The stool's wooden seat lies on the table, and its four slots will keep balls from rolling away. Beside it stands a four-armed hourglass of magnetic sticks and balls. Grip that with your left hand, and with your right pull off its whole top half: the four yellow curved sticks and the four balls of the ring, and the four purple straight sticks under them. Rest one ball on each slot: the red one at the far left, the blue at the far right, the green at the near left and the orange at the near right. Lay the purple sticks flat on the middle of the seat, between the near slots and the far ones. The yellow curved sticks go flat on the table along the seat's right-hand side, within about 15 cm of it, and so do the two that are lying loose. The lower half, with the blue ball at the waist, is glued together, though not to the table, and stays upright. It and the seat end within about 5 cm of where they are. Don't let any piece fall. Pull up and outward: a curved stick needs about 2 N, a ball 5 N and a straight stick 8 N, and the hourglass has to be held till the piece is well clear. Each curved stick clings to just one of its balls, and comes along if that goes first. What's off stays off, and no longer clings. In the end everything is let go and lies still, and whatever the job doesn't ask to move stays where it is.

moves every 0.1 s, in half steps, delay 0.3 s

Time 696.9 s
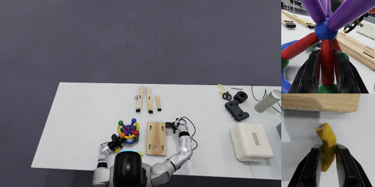C557 R553784365488596525504475597016e555722309 L477777348581499558555467423017e440765276

R506508495
R503506494
R503506494
R503506494
R503506494
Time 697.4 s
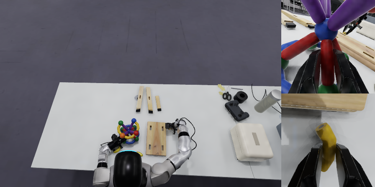C557 R553786365488596525504475597016e555723310 L477777348581499558555467423017e440765276

R503504494
R503502497
hold
hold
hold
R500500500500502500515
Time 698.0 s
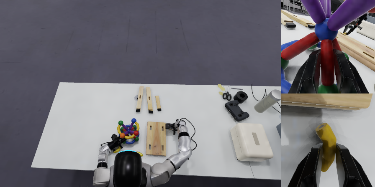C557 R554787364488596524504476597016e555723309 L477777348581499558555467423017e440765276

R500498500499502499515
R500478497499500499512
R500456494
R492420488
R478400482
R448398477496500501507
R422410472490500501507
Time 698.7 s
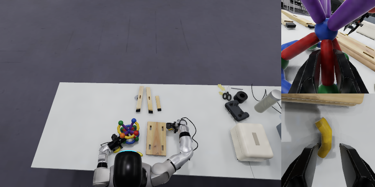C557 R555780363490597524505477597029e556719308 L477777348581499558555467423017e440765276

R415430470487502498505
R422444472487502498500
R429456473487502498500
R427458475487500498500
R426460476489498497500
